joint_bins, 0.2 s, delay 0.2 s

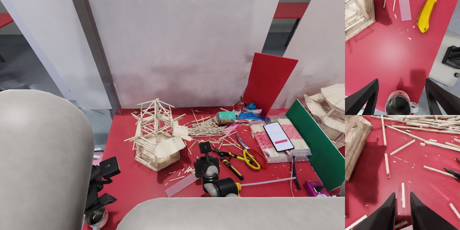R joints 33 8 -16 -110 -11 25 -1, 453 -63 26, 77 19 -61, 23 -97 0, 18. L joints -28 107 -76 -134 21 1 -16, 253 245 200, 22 -45 -86, -91 -42 -1, 57. Torso joints 701. Base. Camera 63 62 720, 70 0 -72, 0 -100 0

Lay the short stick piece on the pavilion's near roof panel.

126 126 128 135 127 125 127 51 128 128 128 128 128 128 128 163 128 128 128 128
